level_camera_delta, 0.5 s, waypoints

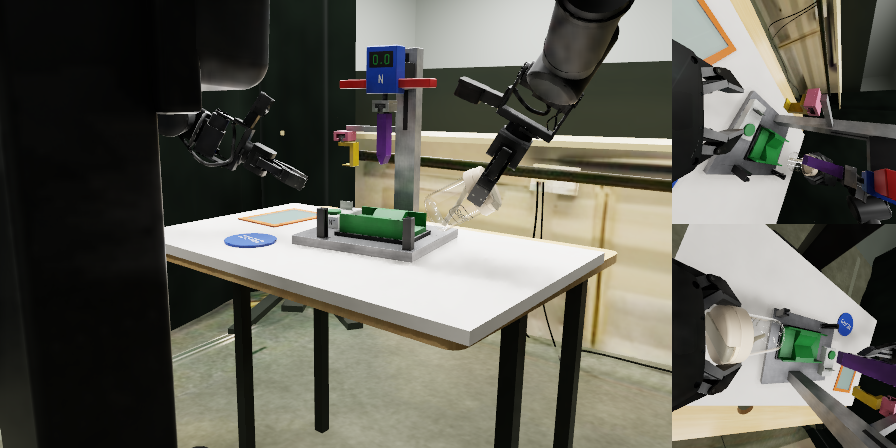R 244 163 991, -42 87 26, 39 -8 92, 84. L -75 171 1232, 88 48 -4, -2 -5 -100, 58. Camera 276, 0 21 98, 100 0 0

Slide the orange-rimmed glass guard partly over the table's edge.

R470505524518514558484 L516548609497449543501
